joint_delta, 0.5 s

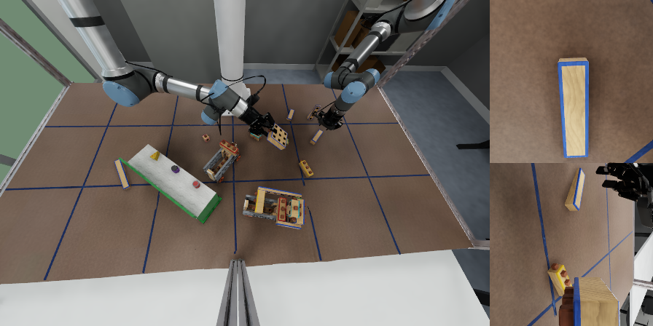R joints 23 -41 80 -29 94 -82, 440 180 229, 31 79 -53, 8 54 84, 44. L joints -42 -76 -117 -100 -121 -6, 296 560 89, -17 16 -97, -70 -71 1, 46. Camera 857 1 809, -41 7 -91, 6 100 5

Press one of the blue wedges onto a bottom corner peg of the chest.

R500500500500500500460 L505508505492503488501
